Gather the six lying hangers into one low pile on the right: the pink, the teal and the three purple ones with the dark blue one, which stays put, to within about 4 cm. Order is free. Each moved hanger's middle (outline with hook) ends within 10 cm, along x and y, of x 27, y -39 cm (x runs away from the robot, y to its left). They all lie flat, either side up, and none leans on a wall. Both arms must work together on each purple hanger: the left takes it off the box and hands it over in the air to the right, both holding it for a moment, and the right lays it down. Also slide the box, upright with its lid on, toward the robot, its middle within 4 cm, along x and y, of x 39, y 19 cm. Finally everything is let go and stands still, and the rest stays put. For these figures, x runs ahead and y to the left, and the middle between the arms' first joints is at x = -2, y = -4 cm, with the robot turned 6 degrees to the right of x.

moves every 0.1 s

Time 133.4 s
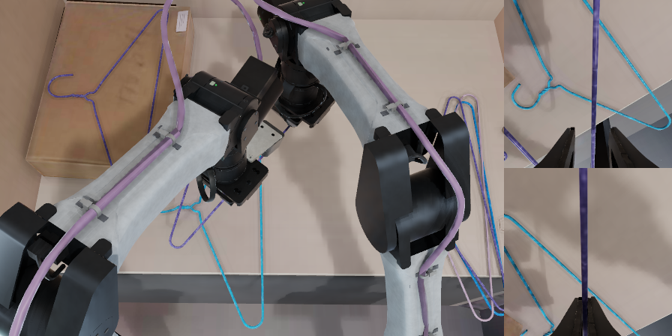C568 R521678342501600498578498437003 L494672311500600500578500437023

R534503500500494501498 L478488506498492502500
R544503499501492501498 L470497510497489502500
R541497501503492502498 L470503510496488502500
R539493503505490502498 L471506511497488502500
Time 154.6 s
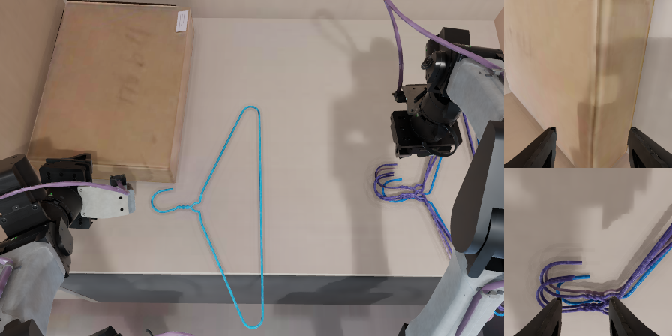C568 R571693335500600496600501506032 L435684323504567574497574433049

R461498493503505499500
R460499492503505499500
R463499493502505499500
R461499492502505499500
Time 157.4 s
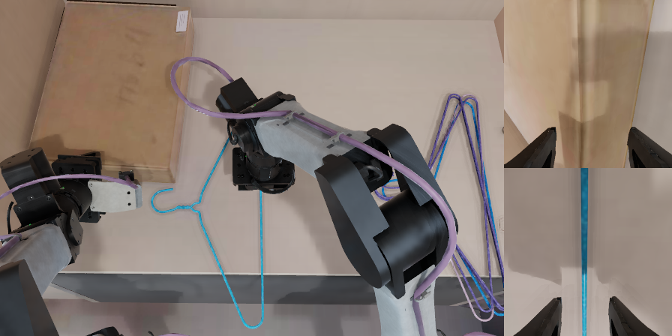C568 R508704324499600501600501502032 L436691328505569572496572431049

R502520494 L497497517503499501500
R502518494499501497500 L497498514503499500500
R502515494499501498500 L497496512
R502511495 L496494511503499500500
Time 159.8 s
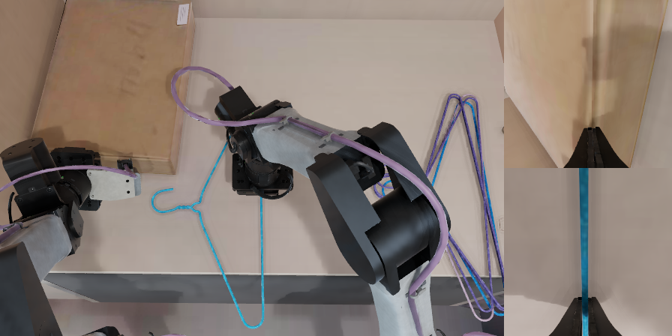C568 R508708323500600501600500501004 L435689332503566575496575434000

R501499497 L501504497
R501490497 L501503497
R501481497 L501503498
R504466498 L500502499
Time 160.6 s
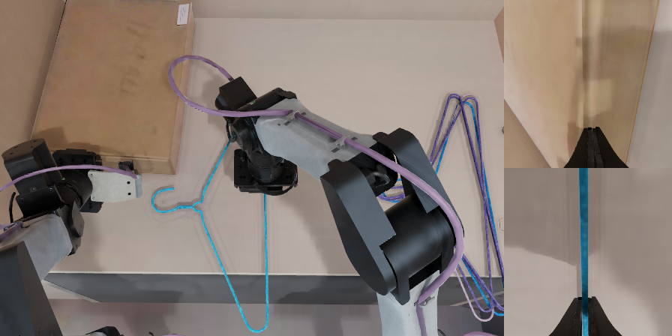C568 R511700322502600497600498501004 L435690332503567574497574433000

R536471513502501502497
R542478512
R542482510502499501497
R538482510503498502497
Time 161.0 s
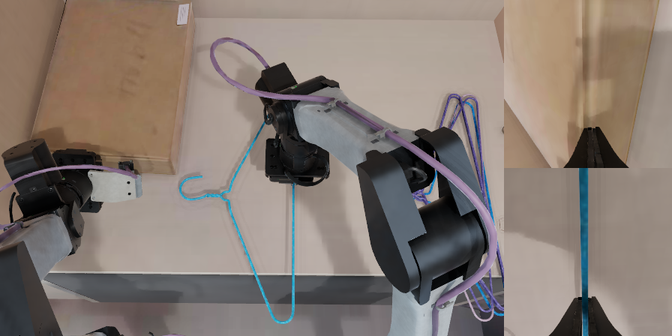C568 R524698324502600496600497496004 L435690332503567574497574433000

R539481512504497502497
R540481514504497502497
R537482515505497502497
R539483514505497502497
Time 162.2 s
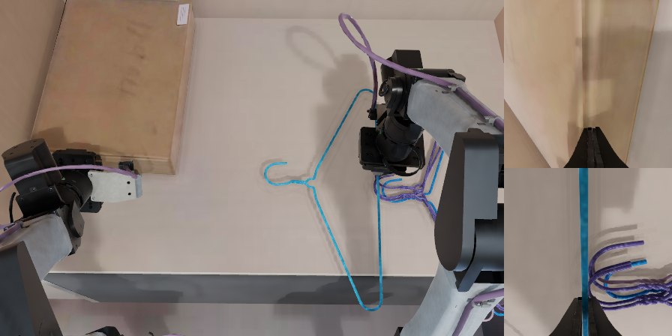C568 R562698328500600494600499491004 L435690332503567574497574433000

R542482510506497500497
R543482511506497500497
R541482512506497500497
R544482512505497499497
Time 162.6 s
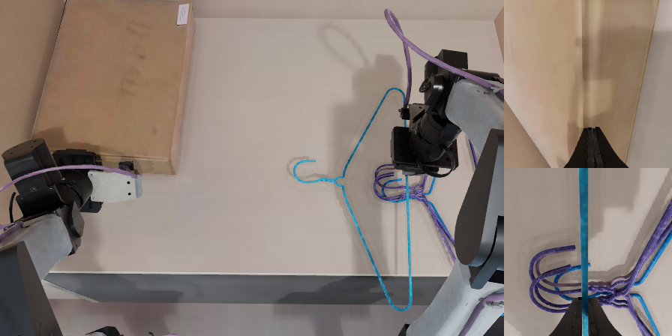C568 R575697328500600496599500489004 L435690332503567574497574433000

R544484510504496499497
R540487506503496499497
R543490503502497500497
R545490502501497500497
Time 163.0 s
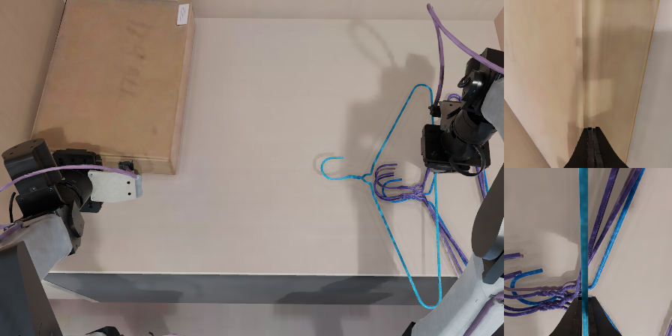C568 R585696329500600498599500488004 L435690332503567574497574433000

R542490504502497500497
R544490504502497500497
R542490502502497500497
R540490502501497500497
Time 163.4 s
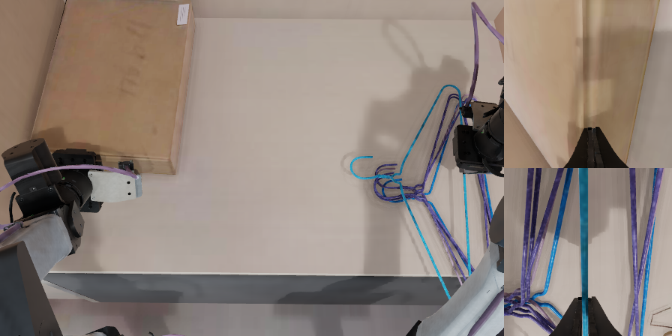C568 R600696329500600498599500487004 L435690332503567574497574433000

R528490502501497500497
R521495502501497500497
R517499501501497500497
R517502502502497499497
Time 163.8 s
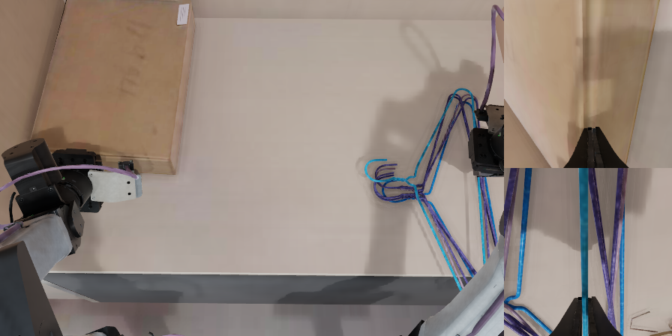C568 R606698328499600496599501487004 L435690332503567574497574433000

R518501504502498499497
R519499505503498498497
R516497505503498498497
R514497507504498498497
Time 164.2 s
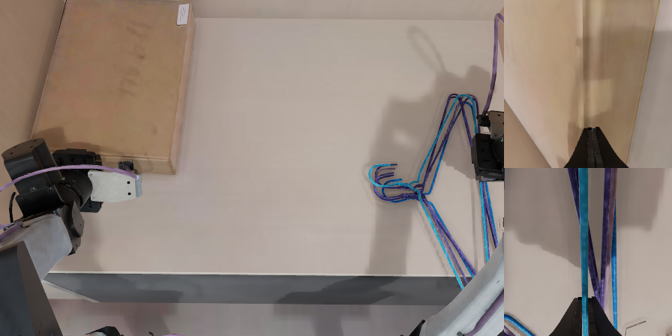C568 R608701327498600496599501488004 L435690332503567574497574433000

R512497507504498498497
R511499506504499498497
R509500504503499499497
R508499503
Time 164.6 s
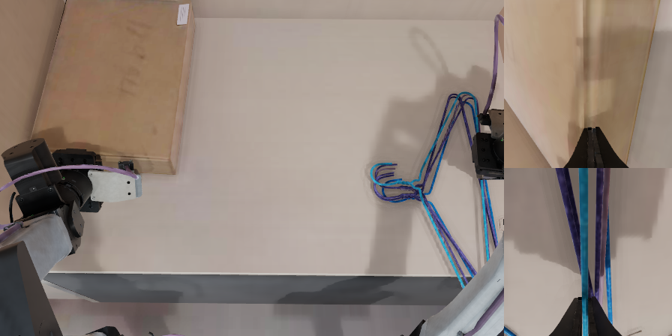C568 R609702329500600498599500488004 L435690332503567574497574433000

R507498501
R506497500
R506496499
R505496499
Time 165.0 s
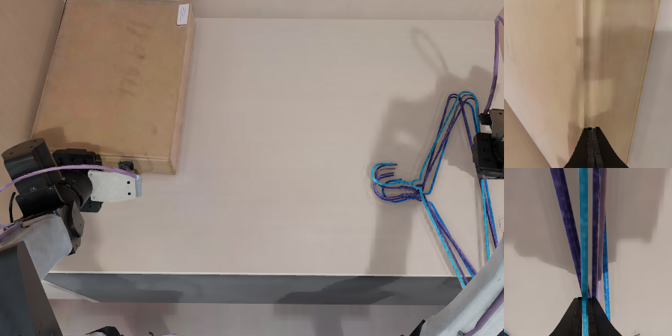C568 R610703329500600498599500488004 L435690332503567574497574433000

R505496499
R503496500
R501496501
R500496502
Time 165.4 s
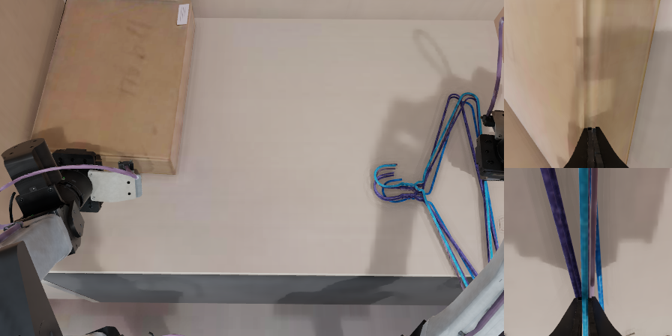C568 R611703328500600498599500489004 L435690332503567574497574433000

R500496502
R500496502
R500497502
R500497502
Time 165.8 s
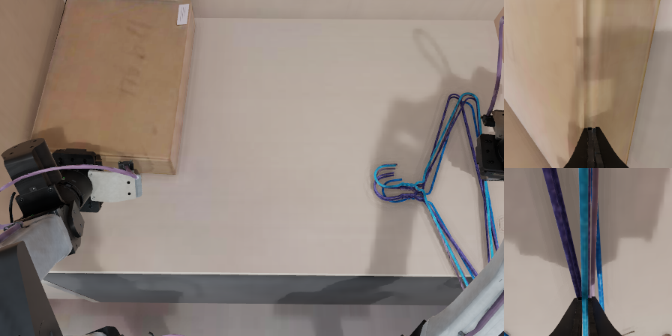C568 R611702328500600498599500489004 L435690332503567574497574433000

R500498502
R500498502
R500498502
R500498502
R500498502
R500498502
R500498501
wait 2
L500500499500500500540
L500499499500500500540
L500498501501500500537
L500498500501500500511
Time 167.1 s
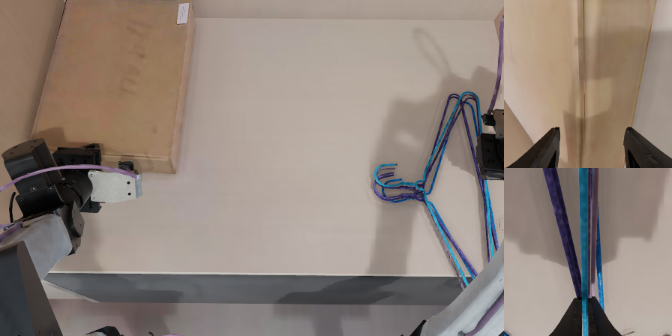C568 R611702328499600498599500489004 L435690332503567574497574433047

L500498500500500500506
hold
L500499503
L500499506
L500499508
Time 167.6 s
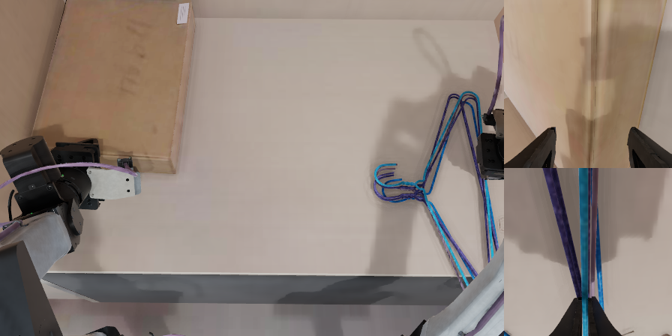C568 R611702328500600499599500489004 L435689333503566575496575434049

L501503505
L501505504
L501505505498500499500
L500504507
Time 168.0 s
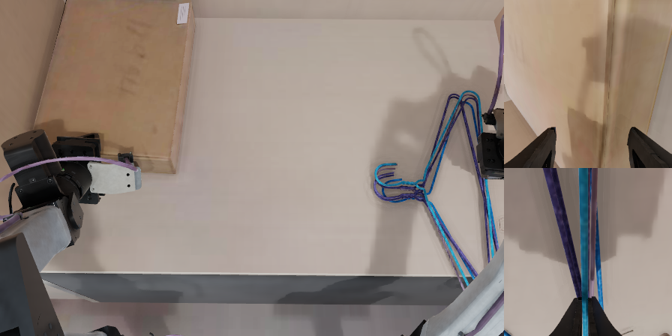C568 R611702328500600499599500489004 L435689335504566575495575434049

L500504505
L500504502
L500504500
L500504500
L500504500
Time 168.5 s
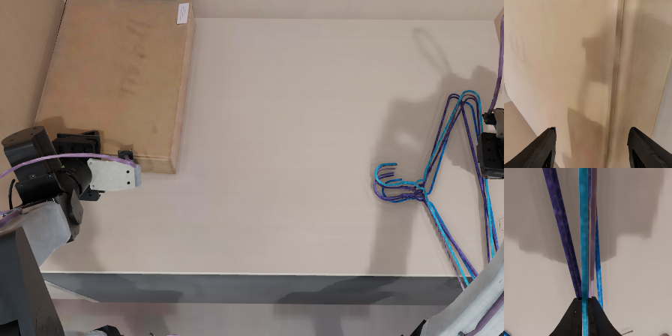C568 R611702329500600499599500489004 L435689336504566575495575434049

L500504500
L500503499
L500502499
hold
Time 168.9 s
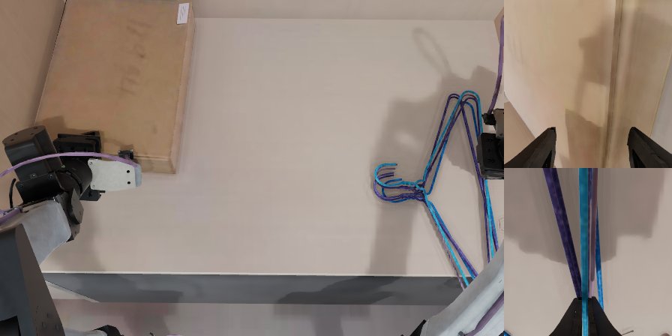C568 R611702328500600499599500489004 L435689336504566575496575434049

hold
L500501499499500500460
L500501499499500500460
L501499501500500500469
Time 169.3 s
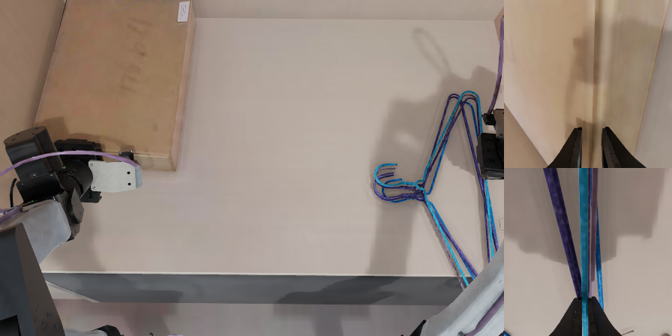C568 R611702328500600499599500489004 L435690336504568573497573432011

L500496502502501500487
L500498502501501500493
L500498502502501500494
L500498502501501500494
L500498502
L500498502
L500498502
L501498502
L501498502
L500498502
L500498502
L500498502
L501498502
L501498502
L500498502
L500498502
L500498502
L500498502
R500500500500500500522 L502499493
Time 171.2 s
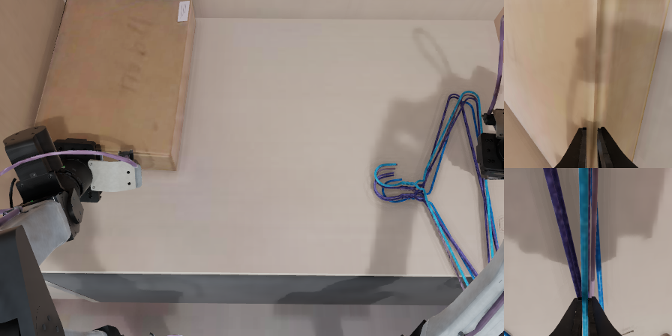C568 R611702328500600499599500489006 L435690336504568573497573432007

R500500500500500500522 L503500483
R500500500500500500516 L505501468501500500494
L508501455
R500492500 L508502447500499500494
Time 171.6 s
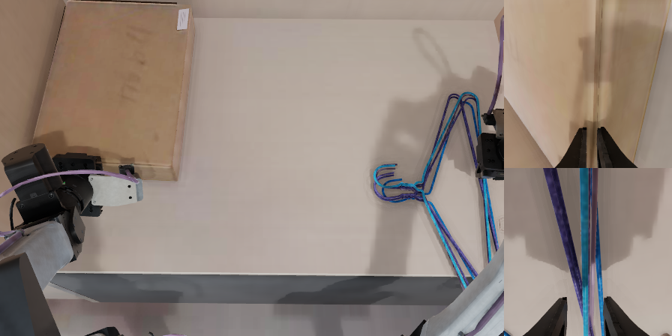C568 R611702328500600499599500489024 L436690328503566575498575434007

R500485500 L508503447499498500494
R498471499 L508503449
R497458500 L507504451498499501495
R498462502 L505505463
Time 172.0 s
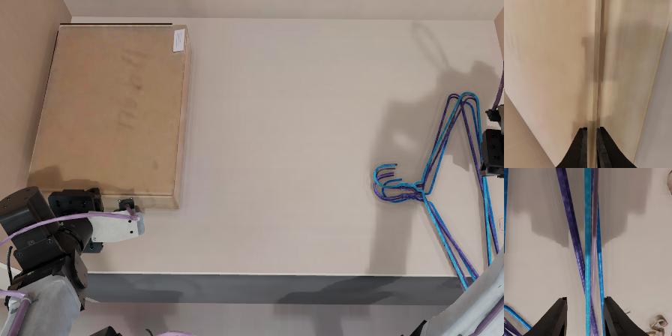C568 R611695328500600499599500489024 L437689313501566576502576434006

R493460500505498499500 L506506463497500502495
R485463495507497500500 L506506462498500502495
R484471494506497501500 L506506465
R480469494508495501500 L506507468497501502495
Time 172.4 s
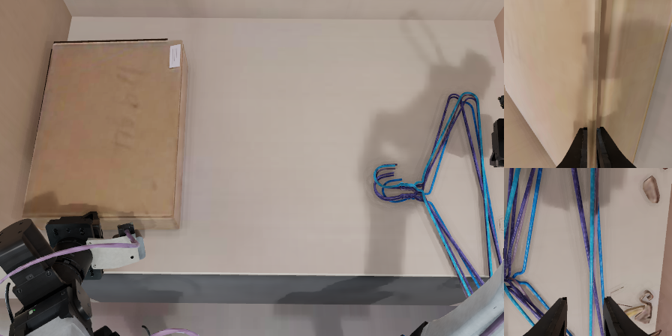C568 R608682327502600507599499489024 L438689304499565576504576435006

R478472496508494501500 L506507472497502502495
R479477496507494502500 L506507475498502502495
R481476499507494501500 L506508482498503502495
R484480499506495501500 L505507490497503502495
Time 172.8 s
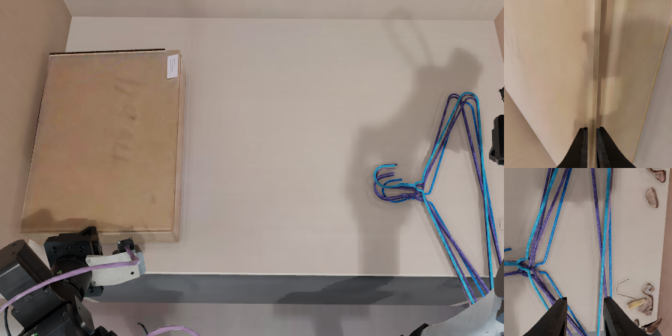C568 R603674326502599516600499493024 L438689298497565576505576435006

R484485497505495501500 L504505495498504502495
R485487498504495501500 L504505495498504502495
R487489499504496501500 L504505495498504502495
R491494501502496501500 L504505495498503502495
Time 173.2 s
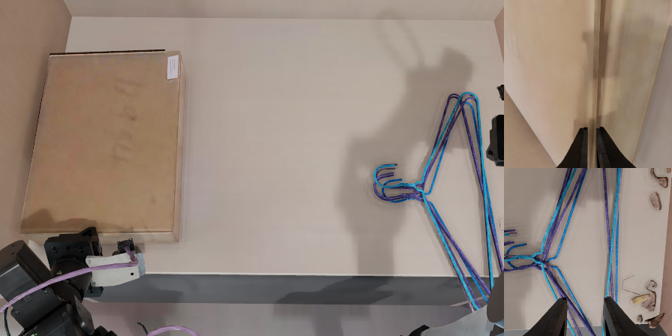C568 R600669324501598520600500495024 L438689298498565576504576435006

R492495501502497501500 L504504496499503502495
R493496501501497501500 L504504497
R492494501502497500500 L503504498
R491492500502496500500 L502503499
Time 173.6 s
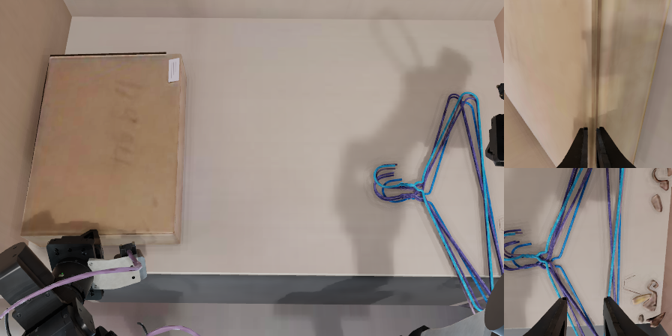C568 R599667324501598522600500496024 L438689297498566575501575434006

R491492500503496500500 L501502499
R493495501502497501500
R494498501
R495501502
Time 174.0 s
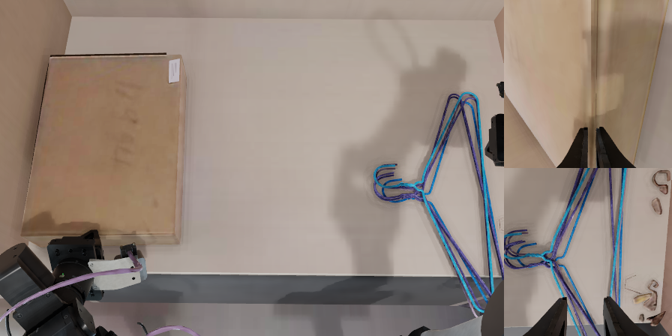C568 R597665323501597524600500497024 L439690297498566575500575434006

R496501502
R497501502
R497501502
R497501502
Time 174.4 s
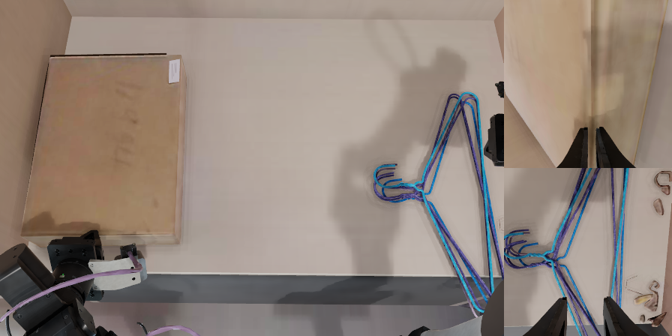C568 R597665324500597524600500497024 L439690297498566575500575434006

R498501502
hold
hold
hold
L501500500499500499540
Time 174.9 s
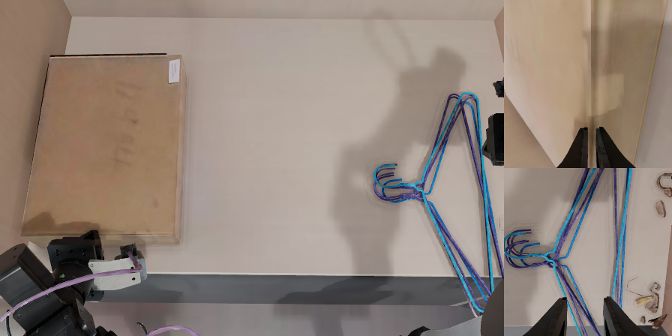C568 R596665324500597524600501499024 L439690297498566575500575434011

L501500500499500499540
L500500500499499499533
L498499500499498499507
L498499500
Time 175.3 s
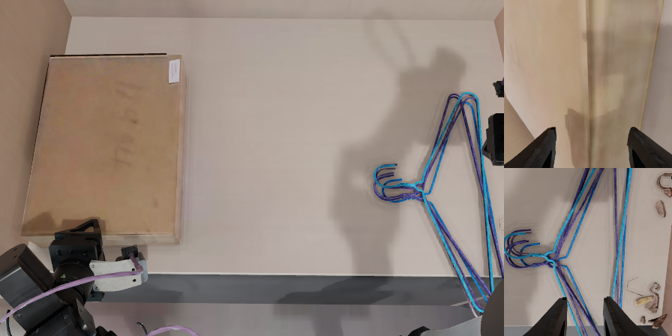C568 R596665324500597524600501499024 L439690297499566575499575434049

L498499500
L497493500497496499500
L497488500495495499500
L496473500490492500500
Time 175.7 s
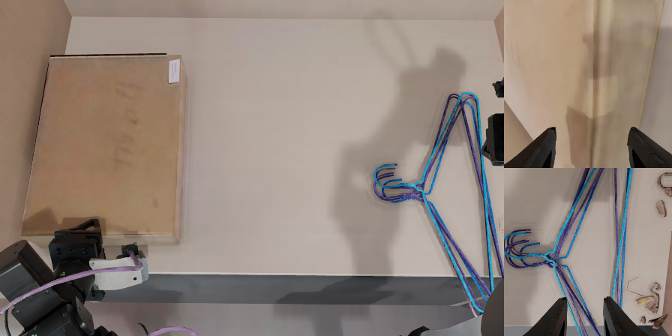C568 R596665324500597524600501499024 L440688297500568573501573432049

L495463498486489500500
L494457498484486499500
L492458495482483498500
L493470492483483498500
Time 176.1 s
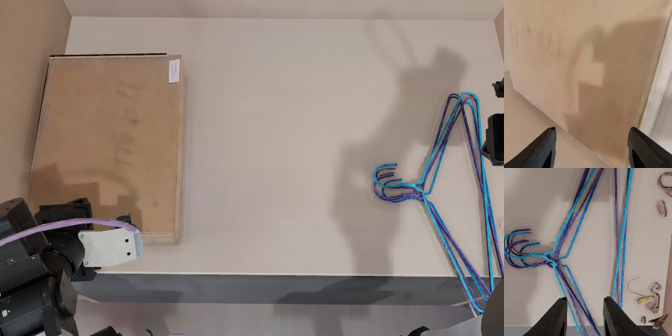C568 R596665324500597524600501499024 L440671300495576565506565425049

L493478491485485499500
L493491489489488500500
L493498490493492500500
L494501492496494501500
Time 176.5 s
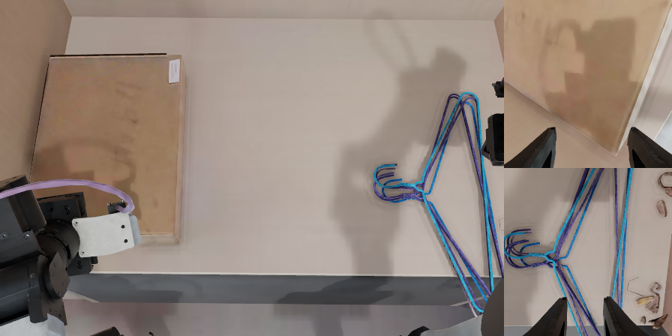C568 R596665324500597524600501499024 L439668298491582556514557419049

L495499496498496502500
L496497498500497502500
L495496499500498502500
L496496500
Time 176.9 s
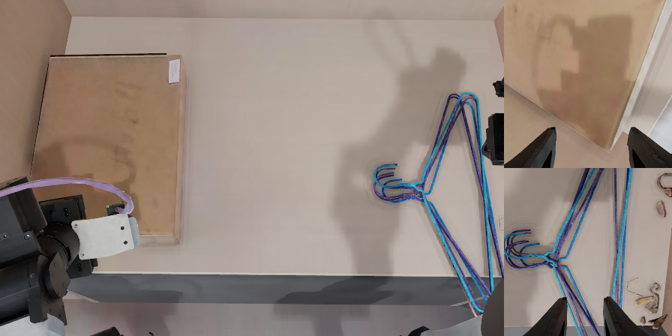C568 R596665324500597524600501499024 L439669297490583555515556418049

L497496501
L498497501
L499498501
L500498501
hold
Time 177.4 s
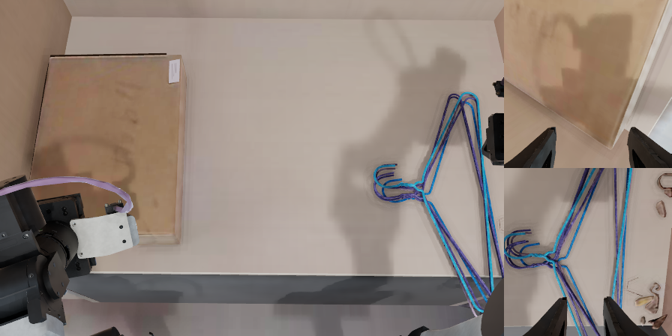C568 R596665324500597524600501499024 L438668298489583555515556419049

hold
hold
hold
hold
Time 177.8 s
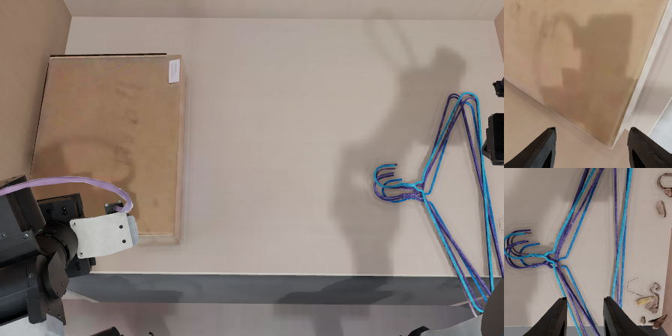C568 R596665324500597524600501499024 L438668298489583555515556419049

hold
hold
hold
hold
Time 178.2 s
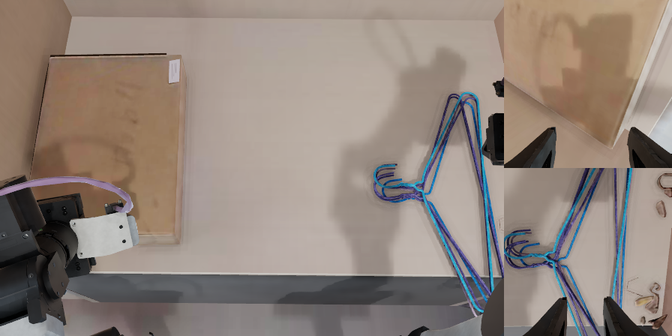C568 R596665324500597524600501499024 L438668298489583555515556419049

hold
hold
hold
hold
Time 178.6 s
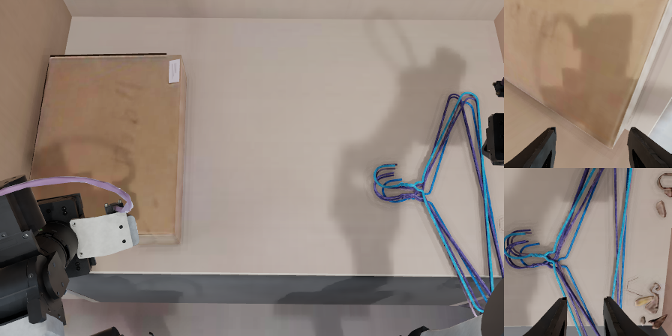C568 R596665324500597524600501499024 L438668298489583555515556419049

done
